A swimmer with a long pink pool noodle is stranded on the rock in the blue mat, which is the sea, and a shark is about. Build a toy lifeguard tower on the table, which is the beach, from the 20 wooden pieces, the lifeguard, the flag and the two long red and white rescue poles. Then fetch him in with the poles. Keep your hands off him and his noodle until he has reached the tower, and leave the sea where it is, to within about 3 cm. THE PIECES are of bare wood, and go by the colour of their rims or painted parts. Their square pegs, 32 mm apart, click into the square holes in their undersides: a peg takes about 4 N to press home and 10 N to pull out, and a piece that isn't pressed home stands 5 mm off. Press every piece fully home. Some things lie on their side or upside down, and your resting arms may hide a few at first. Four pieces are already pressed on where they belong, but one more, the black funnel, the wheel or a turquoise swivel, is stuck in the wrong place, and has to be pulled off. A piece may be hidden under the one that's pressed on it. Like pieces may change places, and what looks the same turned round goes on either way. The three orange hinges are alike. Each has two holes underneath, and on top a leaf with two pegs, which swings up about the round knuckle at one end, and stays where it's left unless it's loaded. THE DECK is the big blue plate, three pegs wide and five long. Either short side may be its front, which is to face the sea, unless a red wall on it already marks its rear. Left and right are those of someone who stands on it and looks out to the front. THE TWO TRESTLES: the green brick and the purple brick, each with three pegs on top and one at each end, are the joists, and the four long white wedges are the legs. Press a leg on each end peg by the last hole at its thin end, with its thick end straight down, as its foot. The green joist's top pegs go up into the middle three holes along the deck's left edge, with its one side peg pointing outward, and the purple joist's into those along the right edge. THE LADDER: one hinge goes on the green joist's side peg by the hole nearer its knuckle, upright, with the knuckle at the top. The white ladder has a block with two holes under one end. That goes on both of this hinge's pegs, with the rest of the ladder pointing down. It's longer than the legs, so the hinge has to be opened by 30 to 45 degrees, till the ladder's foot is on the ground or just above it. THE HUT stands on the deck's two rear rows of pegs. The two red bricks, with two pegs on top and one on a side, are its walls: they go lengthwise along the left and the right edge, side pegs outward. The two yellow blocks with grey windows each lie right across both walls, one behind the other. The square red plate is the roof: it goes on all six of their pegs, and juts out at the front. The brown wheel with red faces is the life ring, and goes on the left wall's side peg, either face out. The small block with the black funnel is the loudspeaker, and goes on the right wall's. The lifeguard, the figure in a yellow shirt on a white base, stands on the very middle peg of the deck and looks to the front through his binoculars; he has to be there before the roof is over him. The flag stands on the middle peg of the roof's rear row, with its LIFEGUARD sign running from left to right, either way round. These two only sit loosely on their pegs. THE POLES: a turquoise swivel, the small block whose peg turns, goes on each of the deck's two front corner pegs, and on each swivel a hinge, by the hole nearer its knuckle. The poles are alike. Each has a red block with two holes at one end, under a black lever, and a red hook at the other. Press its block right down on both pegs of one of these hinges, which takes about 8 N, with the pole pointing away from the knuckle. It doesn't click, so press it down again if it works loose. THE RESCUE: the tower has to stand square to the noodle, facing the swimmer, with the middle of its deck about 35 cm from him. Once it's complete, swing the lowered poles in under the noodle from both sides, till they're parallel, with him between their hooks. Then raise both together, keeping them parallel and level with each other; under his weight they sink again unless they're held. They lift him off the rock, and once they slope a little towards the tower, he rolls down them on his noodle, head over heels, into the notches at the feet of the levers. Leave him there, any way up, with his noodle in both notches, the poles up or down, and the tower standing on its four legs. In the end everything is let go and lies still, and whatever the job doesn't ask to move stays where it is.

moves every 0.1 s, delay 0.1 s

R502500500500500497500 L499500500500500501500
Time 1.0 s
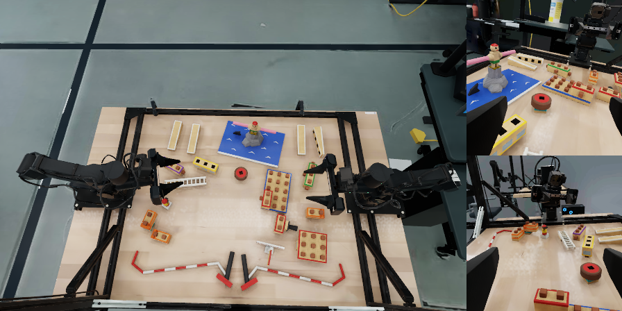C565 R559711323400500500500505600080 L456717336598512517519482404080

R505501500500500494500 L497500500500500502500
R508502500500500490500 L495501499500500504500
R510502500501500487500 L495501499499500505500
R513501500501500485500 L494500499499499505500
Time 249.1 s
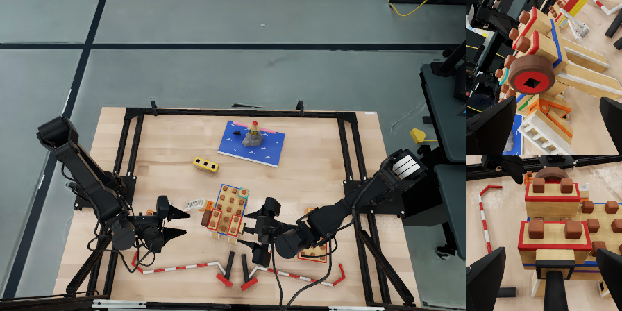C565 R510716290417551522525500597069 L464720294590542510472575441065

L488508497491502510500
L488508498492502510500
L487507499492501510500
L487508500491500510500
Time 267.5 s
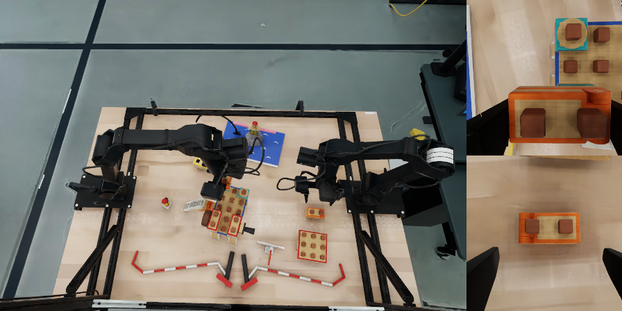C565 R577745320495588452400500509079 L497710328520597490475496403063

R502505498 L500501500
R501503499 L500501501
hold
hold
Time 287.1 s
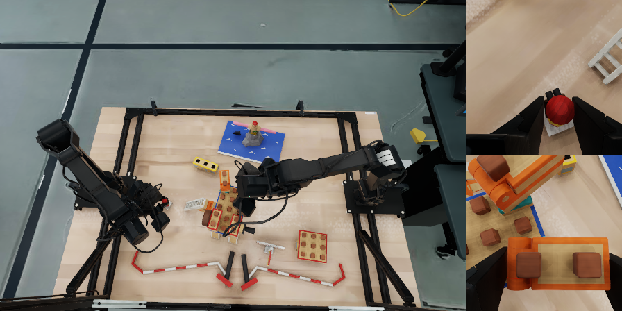C565 R514719323460588527558501582063 L440747320551577538564495423021

hold
R500501500500500499515 L501495501
R500501500500500499515 L502489502
R500501500500500500513 L502487502
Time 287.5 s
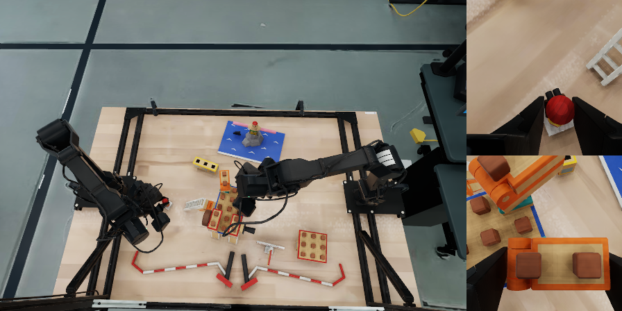C565 R514719323460588527557501582075 L441745320551577538564495423021

R501498499 L503487502
R503496499 L504486502
R503493498 L504485501
R503493498 L504486501
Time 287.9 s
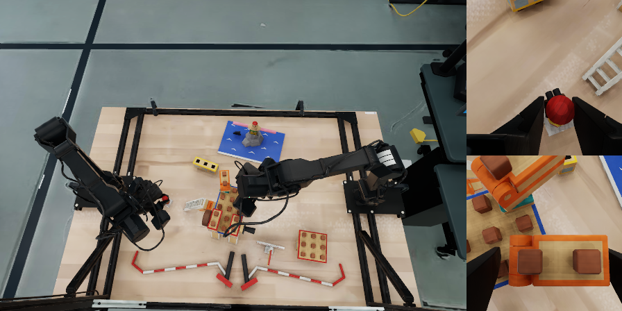C565 R514718322460588527557501582077 L442739321551577538564496423021

R503493498 L504486501
R502495499 L503490501
R502495498 L504490499
R503493498 L505489498
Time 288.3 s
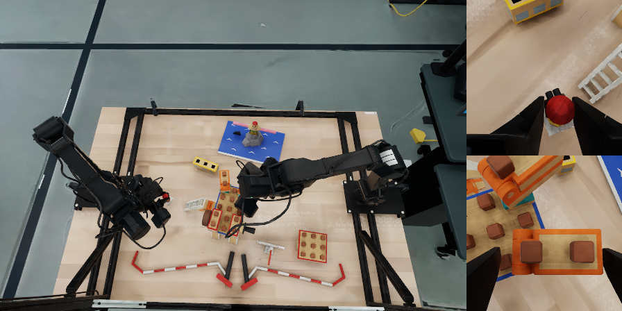C565 R515716322460588527557501582077 L444735321551577538564495423021

R504492498 L507487497499499499490
R504491498 L506488497
R503491498 L507487497
R503491498 L506487497
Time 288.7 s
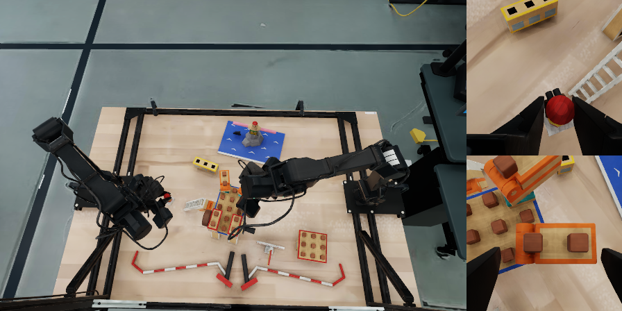C565 R516713321460588527557501582077 L446730320551577538565494424021

R504492497 L507487498500499500490
R503494498 L505491498
R503493498 L505491498
R504492497499500501500 L506489497
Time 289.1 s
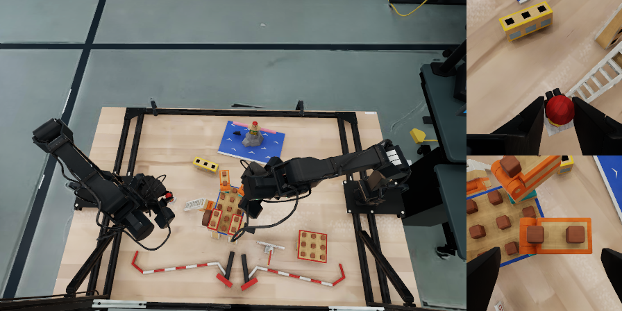C565 R518710320460588527557501582077 L448726319551577538565494425021

R504490497 L508487496500499500490
R504491497 L508488496
R504490497499500501500 L508488497
R504490497 L508488497500499500490
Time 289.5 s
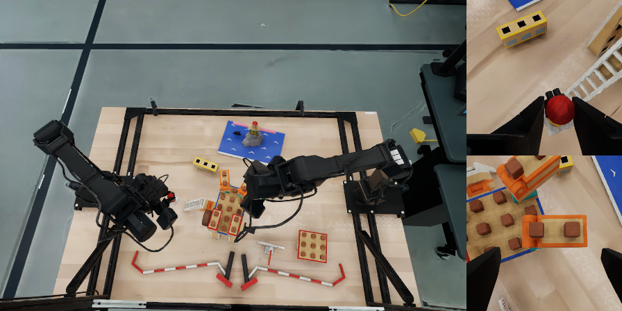C565 R519707319459587526557502582077 L451721317551577539566494425021

R504490497499501502500 L508488496
R504492498 L506490497
R502495499499500502500 L507490497500498500490
R500497499498500503500 L508490497
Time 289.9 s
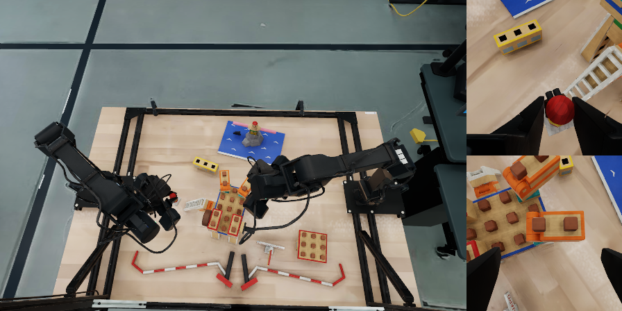C565 R520703318457587525558505581077 L454716316550577539567495426021

R499499500498501504500 L509488497
R499498500498501504500 L508489497
R500499500498501504500 L508489497500499500490
R500498500498501504500 L509489496
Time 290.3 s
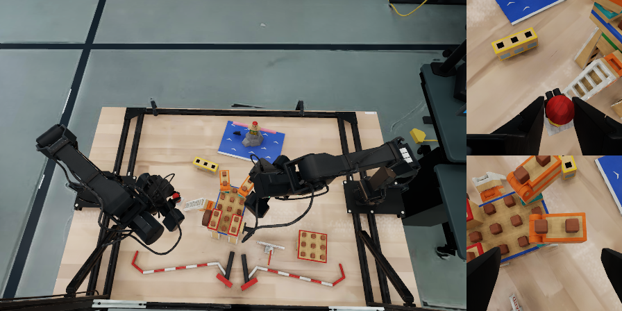C565 R520703317453585524558510581077 L458712314550577540568495427021

R500499500497501504500 L509488496500499500490
R500499499498501503500 L507490497
R500499500498501503500 L507491498500498500490
R500499500498501503500 L509491497
